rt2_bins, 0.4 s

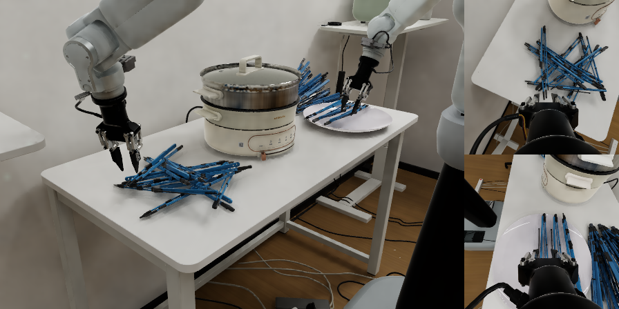R 481 -347 46, 10 44 -89, 99 -3 10, 38. L 593 476 83, 8 -20 -98, -91 -42 1, 36. Camera -132 948 483, 61 -69 -40, -75 -66 0

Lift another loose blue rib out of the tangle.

0 128 130 136 127 129 128 131 128 127 119 128 128 128 151
